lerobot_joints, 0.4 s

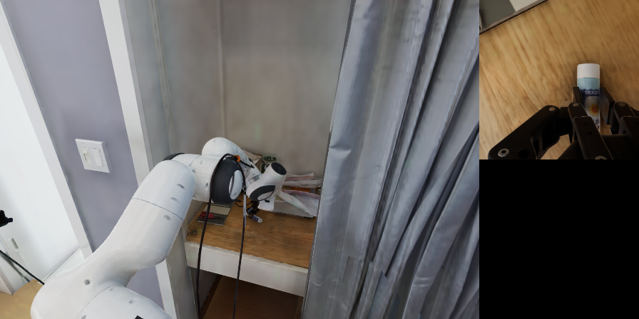R joints 10 55 -4 -79 40 137 79, 744 166 19, 10 39 -92, 99 -17 3, 22. Camera -75 -333 782, 74 51 -44, 57 -82 -1
{"j1.pos": 10.5, "j2.pos": 55.3, "j3.pos": -3.9, "j4.pos": -78.6, "j5.pos": 40.0, "j6.pos": 136.7, "j7.pos": 79.1, "grip.pos": 25}

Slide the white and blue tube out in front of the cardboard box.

{"j1.pos": 10.7, "j2.pos": 54.0, "j3.pos": -3.8, "j4.pos": -80.7, "j5.pos": 38.9, "j6.pos": 136.7, "j7.pos": 78.4, "grip.pos": 5}
